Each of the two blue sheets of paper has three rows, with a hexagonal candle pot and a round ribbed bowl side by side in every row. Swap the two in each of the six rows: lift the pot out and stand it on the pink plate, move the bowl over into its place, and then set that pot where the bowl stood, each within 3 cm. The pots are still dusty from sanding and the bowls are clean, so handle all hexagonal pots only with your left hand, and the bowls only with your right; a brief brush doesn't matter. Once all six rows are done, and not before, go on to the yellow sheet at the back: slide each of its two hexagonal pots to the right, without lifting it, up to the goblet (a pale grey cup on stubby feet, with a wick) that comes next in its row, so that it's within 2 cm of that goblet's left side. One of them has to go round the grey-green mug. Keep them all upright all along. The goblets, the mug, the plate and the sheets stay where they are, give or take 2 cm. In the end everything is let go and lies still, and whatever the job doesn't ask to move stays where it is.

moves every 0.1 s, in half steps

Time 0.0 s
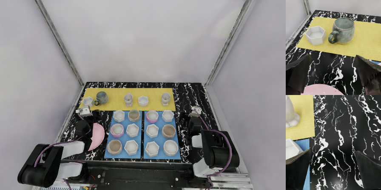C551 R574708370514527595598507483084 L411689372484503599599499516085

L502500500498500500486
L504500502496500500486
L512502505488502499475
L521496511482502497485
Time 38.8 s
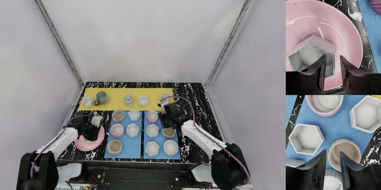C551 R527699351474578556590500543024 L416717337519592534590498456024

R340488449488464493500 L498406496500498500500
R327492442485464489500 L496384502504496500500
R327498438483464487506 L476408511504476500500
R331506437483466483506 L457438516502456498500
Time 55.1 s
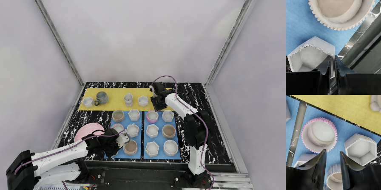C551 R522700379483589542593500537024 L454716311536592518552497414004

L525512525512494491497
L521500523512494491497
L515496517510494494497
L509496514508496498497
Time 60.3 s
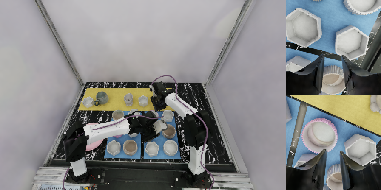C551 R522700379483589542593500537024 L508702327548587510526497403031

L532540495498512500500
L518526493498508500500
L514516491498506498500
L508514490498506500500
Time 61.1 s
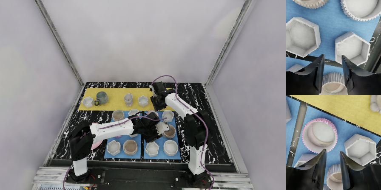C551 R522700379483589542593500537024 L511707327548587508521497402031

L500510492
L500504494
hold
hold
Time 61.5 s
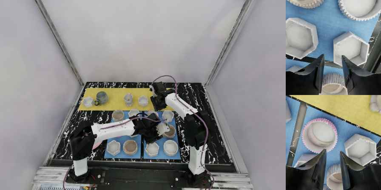C551 R522700379483589542593500537024 L512708327547588507520496402031

hold
hold
hold
hold
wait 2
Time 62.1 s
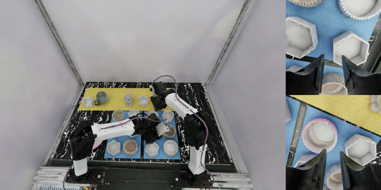C551 R522700379483589542593500537024 L511708326547588506520496402031

L500496502
L502496502
L502496502
L502496502
L502496502
L502496502
L502496502
L502496502
L502496502
L502496502
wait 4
L500510500502500498500
L500520500502500494500
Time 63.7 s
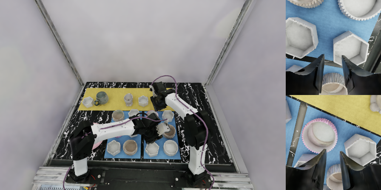C551 R522700379483589542593500537024 L512708327547588507520496402031

L504548500505502488500
L504574496507502484500
L506568496507502482500
L516544501509504480500
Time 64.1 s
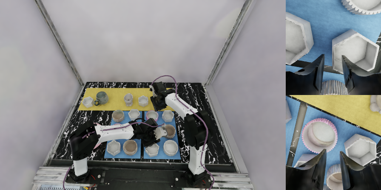C551 R522700379483589542593500537024 L509718325549587507520497402031

L526514507509502480500
L524504505507502484500
L514504501504502490500
L506508496502502494500
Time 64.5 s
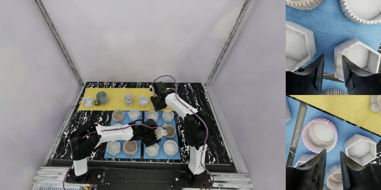C551 R522700379483589542593500537024 L512718327554583510520499402031

L500512494500502498469
L498512492500502498469
L496512492500502500480
L494514492
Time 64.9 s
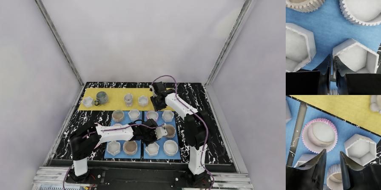C551 R522700379483589542593500537024 L513718327556582510520499402004

L494512494
L494512494
L494512494
L494512494
L494498494
L494484494
L494432494500502498497
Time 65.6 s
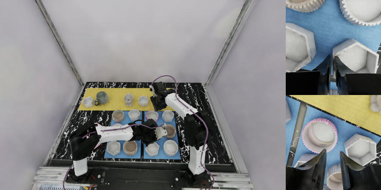C551 R522700379483589542593500537024 L513718327556582510520499402004

L494378494
L496344494
L508320500503502488497
L494354500503498488497
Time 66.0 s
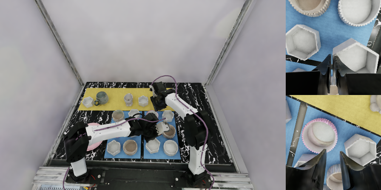C551 R522700379483589542593500537024 L514700327557581511519500402004

L470406495500494494497
L416442502498478498497
L376448512498462498497
L329466524498444498497
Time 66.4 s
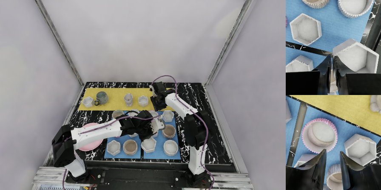C551 R522700379483589542593500537024 L503693326557581514525499403004

L308476541500430498497
L300494545500422500497
L300508543498420504497
L298510539498420504497
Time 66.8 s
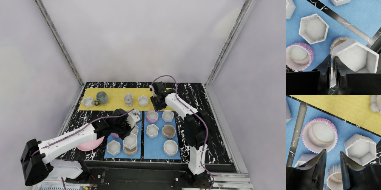C551 R522700379483589542593500537024 L473692332549581533557499418004

L295506537498422502497
L295506535498424502497
L299506531498426502497
L307512525496432502497
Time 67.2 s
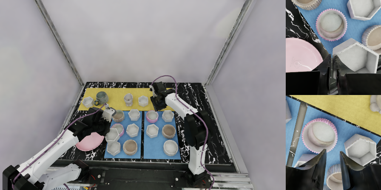C551 R522700379483589542593500537024 L445692338534581549583499444004

L313518516494438502497
L320520514496444500497
L327522516498448500497
L353528515500458498497
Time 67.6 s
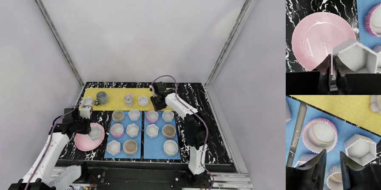C551 R522700379483589542593500537024 L413695341512582556598499480004

L377532518504466498497
L429550517506484498497
L465564518506494500497
L491574516506502500497
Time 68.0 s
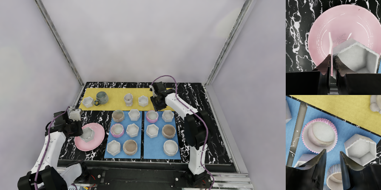C551 R522700379483589542593500537024 L397704341502584555600499498004

L497576520506504500497
L495560522508502502497
L495544524510502502497
L493520526512500501497
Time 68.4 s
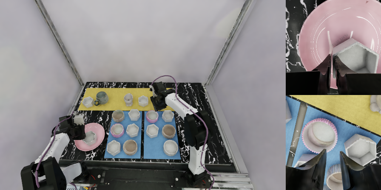C551 R522700379483589542593500537024 L398715340504585553600498497004

L493508524510500502497
L495500518508500502497
L499498514506500500497
L498500508
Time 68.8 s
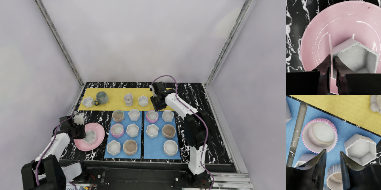C551 R522700379483589542593500537024 L397716342503583556600499497004

L500500506
L500500504
hold
hold
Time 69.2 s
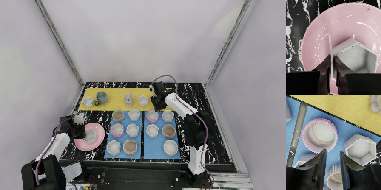C551 R522700379483589542593500537024 L397716343503582556600499497004

hold
hold
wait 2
R502496490502498500500 L500504500
R503492478 L500510500
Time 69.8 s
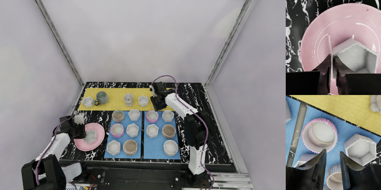C551 R522700379483589542593500537024 L397716343503582557600499496004

R509484430500490500500 L500508500500500500514
R515482383498482498500 L500506500500500500509
R521490337496474496500 L500498500500500500520
R522494321496468496500 L500496496498500500511
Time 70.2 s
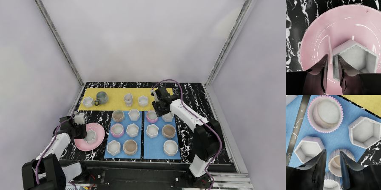C551 R524694362480588543590499543024 L397717344504582558600498496020

R524512311492464496505 L500472494496500500513
R525526307488464495505 L498448492496500502505
R527544305486464491506 L498434492496502502505
R529552303483466489500 L496426496
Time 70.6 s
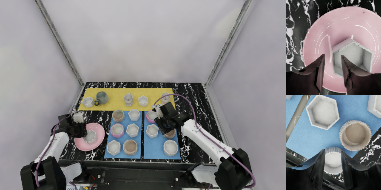C551 R527693333473588540581499558029 L397711344504582558600498496029

R528562331483472489500 L498452490
R530570359483478487500 L501476484494500500500
R526582413483490487500 L501490484492500500500
R522592447483498487500 L499490488
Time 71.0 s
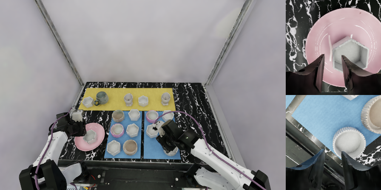C551 R528699313468589533572500570030 L398708343504582556600498495030

R519578477487504489500 L498488492
R512558493494504492500 L496486496
R504538502498504494500 L496486498
R502528504 L496488500
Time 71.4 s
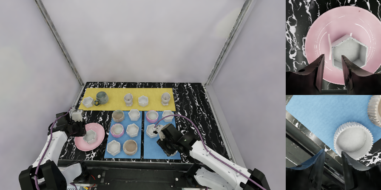C551 R530705311470590530572501569030 L398707343505583556600498495030

R506526502498504494500 L496494500
R508528498496504494500
R510528498494504492500
R510524498496502492500
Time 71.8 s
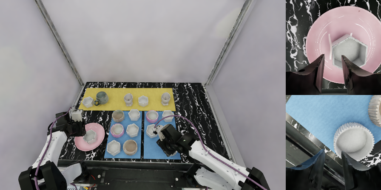C551 R530707311472591529572500569030 L398707343504583556600498495030

R506514500
R502504502
hold
hold
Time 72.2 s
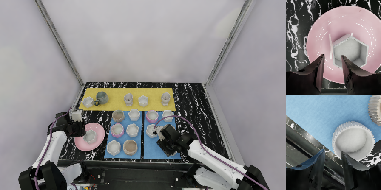C551 R530708311473592529573499568030 L397707342504583556600499495030

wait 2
R500508498
R500516500500500502500
R500540502502500506500
R498558504506500508500
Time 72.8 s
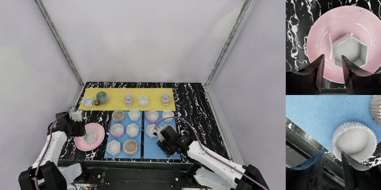C551 R531712311474592529573499568030 L397707342504583556600499495030

R496554506506500508500
R489536513508498510500
R483510519511498512500
R485502517508498510500
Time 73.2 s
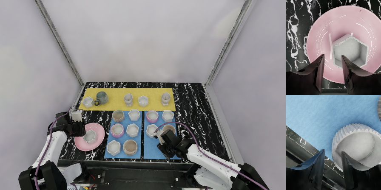C551 R531719311472591532573499568030 L397707342504583555600499495030

R490500508504498506500
R494500506
R496500504500498502470
R498502502500498502470
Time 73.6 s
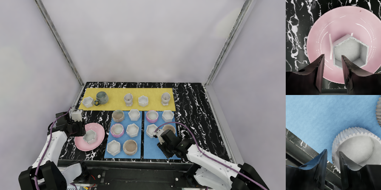C551 R530719312470589533573499569014 L397707343503583556600499495030

R500502500498498502480
R500502500498500500494
R500502500500500500494
R500502500500498500494
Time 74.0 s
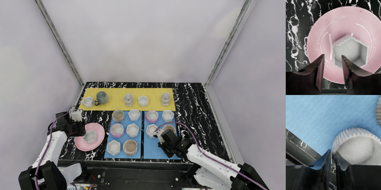C551 R530719312470589533573500568007 L397707343503583556600499495030

hold
hold
R500494500
R500484500
R500458498
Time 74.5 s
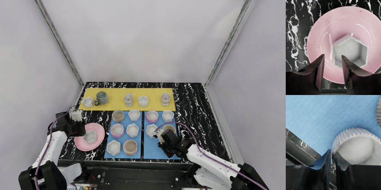C551 R530719312470589533573499569007 L397707343503583556600499495030

R498432498
R470420495502492502494
R438416497508486508494
R391434489508474508494
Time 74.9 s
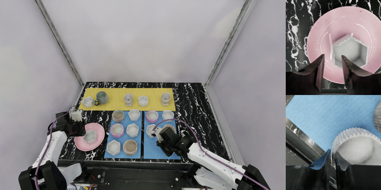C551 R525711311466589532568500573007 L397707343503583556600499495030

R361454478506468508494
R365472488506472506494
R374484500508480510494
R415498514508494510494
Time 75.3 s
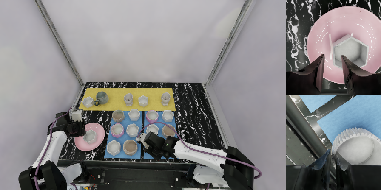C551 R509713305464591521552501585007 L397707343503583556600499495030

R439502521508502510494
R457508522506504508494
R467512519506506504494
R475504515506506504494
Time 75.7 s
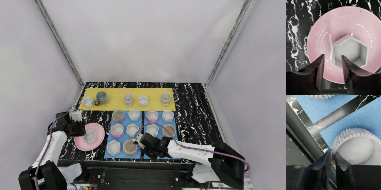C551 R505717307464591521552501586007 L397707343503583556600499495030

R480496511506506504494
R484488509506504506494
R486486507506504506494
R488488507504504504494
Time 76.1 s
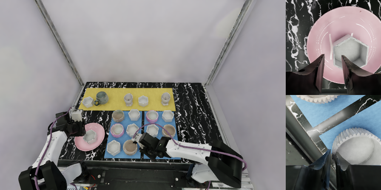C551 R504718308463591522552501585007 L397707343503583556600499495030

R490488504504504504494
R492488504504504502494
R492490504
R494490506
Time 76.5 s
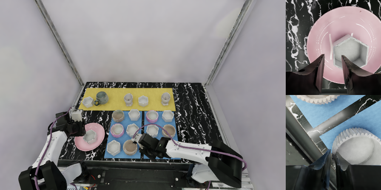C551 R504718308464590523553500585007 L397707343503583556600499495030

R494490506
R494490506
R494490504
R494490504
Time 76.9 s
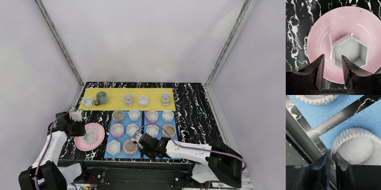C551 R504718308464590523554499584007 L397707343503583556600499495030

R494490504
R496492502
R498496500
hold
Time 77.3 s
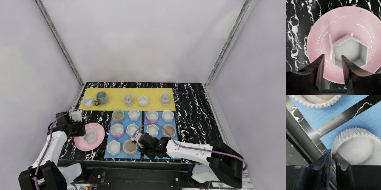C551 R503717308463590524554500584007 L397707343503583556600499495030

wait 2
R502506498 L500508500502500500500
R502510498 L500518500
R502514498 L500544500508498500500
R502518500 L502574496512498497500
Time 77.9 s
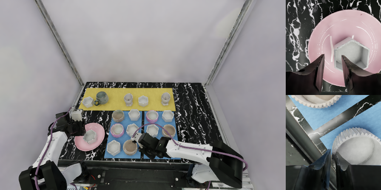C551 R503716308463590524554500584007 L397707344503582558600500495030

R502518498500500500514 L504580490510498498500
R502518498500500500506 L502558498510498498500
R506514498498500498517 L499524512512498499500
R510512494498500496508 L499510512510498500500
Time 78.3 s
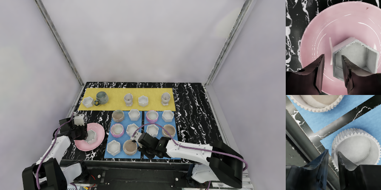C551 R501716309461588526554499584019 L397716343503580560600500496030

R514480491496500494508 L500512502506498498500
R516446491496500494500 L504516494
R518414491 L506518490500498496470
R522400493 L505518488498498496470
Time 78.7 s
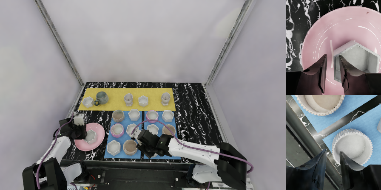C551 R500705310458586527554500584024 L397717344503578563600500496012

R559426515494514490500 L504514490498498496480
R592458536489524484500 L501512488
R631476572487542485500 L501500488
R646476594487550487500 L501488488
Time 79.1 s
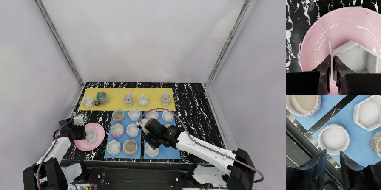C551 R511694320464586535568499573024 L397717344503577563600499497004

R649470607488554491500 L501446488
R645466610490552494500 L502402490
R639474610488550497500 L500376498
R637486610486550497500 L496366504
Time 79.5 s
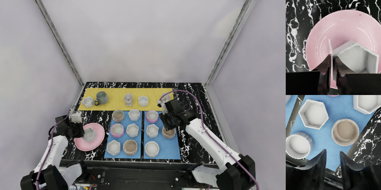C551 R535685342480586547590497544024 L397705344503577563600499497004

R633494610484550499500 L520408493500504502497
R631496614486552501500 L543448480494508500497
R625500613488552503500 L593470474494518500497
R621502609488552505500 L629468476496524500497
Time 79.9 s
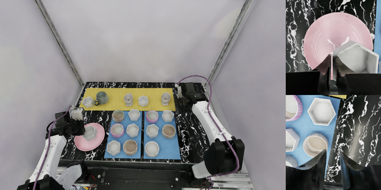C551 R557680363495586550599497514024 L406698342508578561599498489004

R592510578488540505500 L653466481500526502497
R564516551488532505500 L655470481502522502497
R531522515488518503500 L655472485506518502497
R512522495488510503500 L658468491510514500497
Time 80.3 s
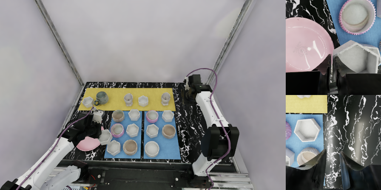C551 R566679373502586550600499499024 L433698336522581555593499464004

R506524490488506503500 L670460498514514497497
R506524490488504503500 L685452508518516493497
R504524490488502503500 L697446513522516489497
R504524492490502502500 L707446517521518485497
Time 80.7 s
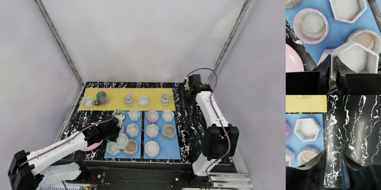C551 R566679373502587550600499499024 L458698332529582550586500449004

R504522492490502502500 L713450515521520485497
R504516494492502502500 L717452512517524485497
R502510494 L719458508515528485497
R500504496 L720462502513530485497
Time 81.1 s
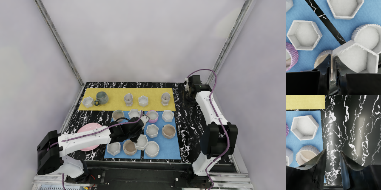C551 R567682372502589545600499497024 L493698330539580545575500434004

L720470498511532487497
L720476490508536490497
L702480489506536494497
L678482486504536496497
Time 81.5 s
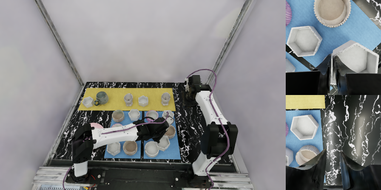C551 R567682372502589545600499497024 L522699329548579539565498424004

L617498485504528500497
L567514487504520502497
L524542489504512504497
L514560495504508504497
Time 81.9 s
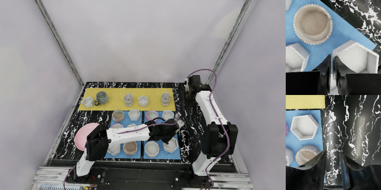C551 R567682372502589545600499497024 L536705328550580533557498418004

L514556497504506500497
L516548497504504500497
L518518499506504496497
L522492501508504492497
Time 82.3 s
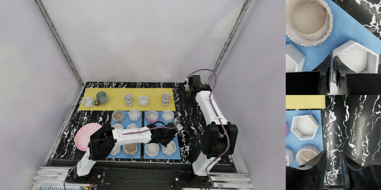C551 R567682372502589545600499497024 L535714328548582532557499418004

L522480501508504492497
L520480501508504494497
L516480499508504494497
L516480499506504494497
